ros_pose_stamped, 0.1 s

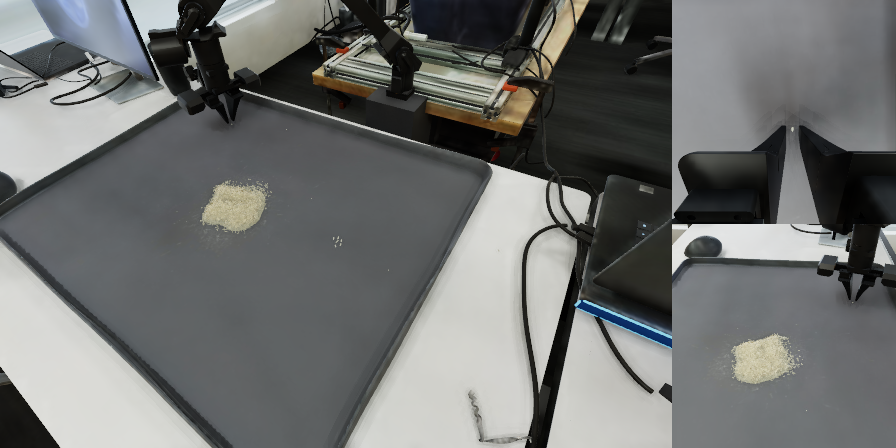R 339 -301 23, -1 -7 -100, -97 25 0, 12. Camera 791 367 457, -51 -42 -75, -56 82 -7
pose: {position: {x: 0.3386, y: -0.3014, z: 0.0231}, orientation: {x: 0.611, y: -0.791, z: 0.023, w: 0.025}}
gripper: {position: 0.0117}

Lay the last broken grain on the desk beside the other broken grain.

pose: {position: {x: 0.3386, y: -0.3017, z: 0.0153}, orientation: {x: 0.609, y: -0.792, z: 0.020, w: 0.026}}
gripper: {position: 0.0125}
